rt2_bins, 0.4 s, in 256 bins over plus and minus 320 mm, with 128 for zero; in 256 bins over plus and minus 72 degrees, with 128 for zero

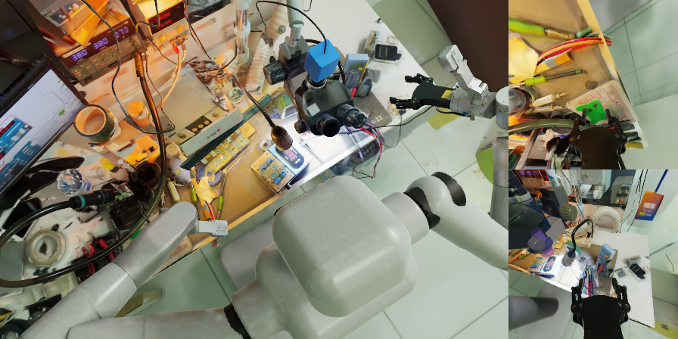R 252 -440 232, 74 31 -60, 36 -93 -3, 70. L 289 297 46, 16 30 -94, -88 48 1, 49. Camera 75 125 1131, 21 -13 -97, -52 -85 0

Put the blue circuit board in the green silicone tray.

0 128 128 128 128 128 128 0 128 128 129 128 127 128 1
